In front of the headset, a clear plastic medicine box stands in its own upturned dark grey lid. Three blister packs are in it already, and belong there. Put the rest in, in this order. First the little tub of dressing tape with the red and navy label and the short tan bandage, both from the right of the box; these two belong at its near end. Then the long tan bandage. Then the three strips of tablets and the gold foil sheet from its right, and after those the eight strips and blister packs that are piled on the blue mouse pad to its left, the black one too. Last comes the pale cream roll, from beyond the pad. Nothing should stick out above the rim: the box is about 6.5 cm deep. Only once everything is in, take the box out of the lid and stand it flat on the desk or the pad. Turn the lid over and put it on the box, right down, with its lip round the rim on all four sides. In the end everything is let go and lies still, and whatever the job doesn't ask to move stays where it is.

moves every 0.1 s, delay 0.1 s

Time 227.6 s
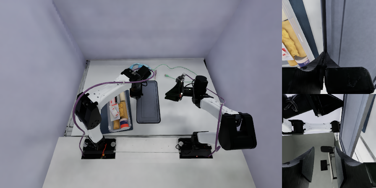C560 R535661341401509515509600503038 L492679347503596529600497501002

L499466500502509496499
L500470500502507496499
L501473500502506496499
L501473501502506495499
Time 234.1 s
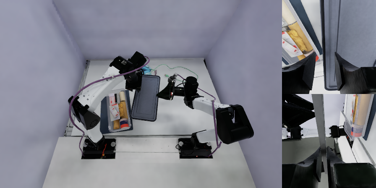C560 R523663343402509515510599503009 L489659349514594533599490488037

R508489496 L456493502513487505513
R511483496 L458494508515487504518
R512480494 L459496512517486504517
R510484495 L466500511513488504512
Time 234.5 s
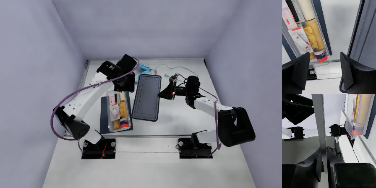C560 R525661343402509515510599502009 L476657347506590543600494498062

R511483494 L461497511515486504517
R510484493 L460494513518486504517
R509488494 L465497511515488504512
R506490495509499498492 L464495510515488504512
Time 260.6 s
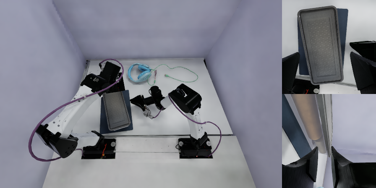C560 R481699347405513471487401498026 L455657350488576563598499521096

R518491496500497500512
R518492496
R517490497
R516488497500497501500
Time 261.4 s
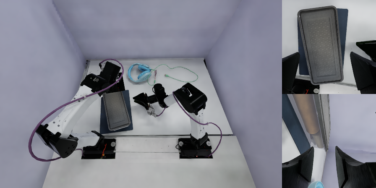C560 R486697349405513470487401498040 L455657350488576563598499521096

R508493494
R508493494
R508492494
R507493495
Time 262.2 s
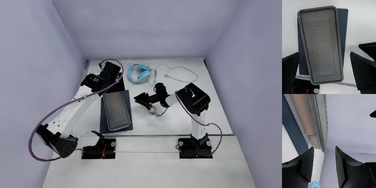C560 R488694348406512468488401498040 L455657350488576563598499521096

R500502501
hold
hold
hold
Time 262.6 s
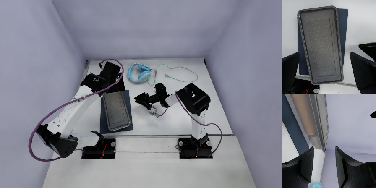C560 R488694347406512468488401498040 L455657350488576563598499521096

hold
hold
hold
hold
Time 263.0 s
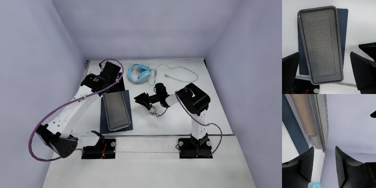C560 R488694347406512468488401498040 L455657350488576563598499521096

hold
hold
hold
hold
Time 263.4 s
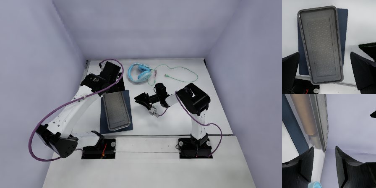C560 R488694347406512468488401498040 L455657350488576563598499521096

hold
hold
hold
hold
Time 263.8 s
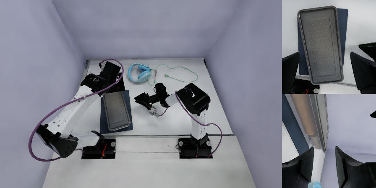C560 R488694347406512468488401498040 L455657350488576563598499521096

done
